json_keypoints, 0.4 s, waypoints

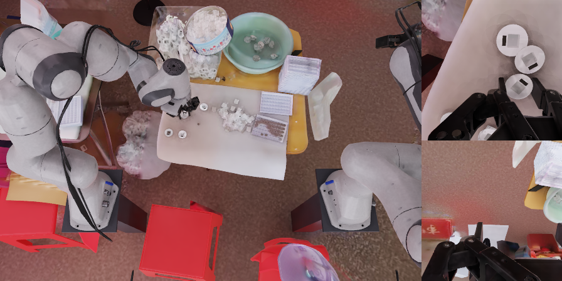R 352 -524 396, 48 2 -88, -3 100 1, 87. L 305 139 17, -1 0 -100, 34 -94 0, 37. Camera -265 11 1217, 36 2 -93, 0 -100 -2
{"right": {"points": [294.3, -527.2, 501.0, 353.8, -577.9, 395.4, 350.8, -470.9, 396.5]}, "left": {"points": [305.4, 139.1, 137.5, 314.4, 112.4, 17.4, 295.2, 165.6, 17.5]}}

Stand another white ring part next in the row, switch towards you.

{"left": {"points": [305.1, 140.3, 144.2, 307.9, 130.8, 24.2, 301.1, 149.6, 24.2]}}
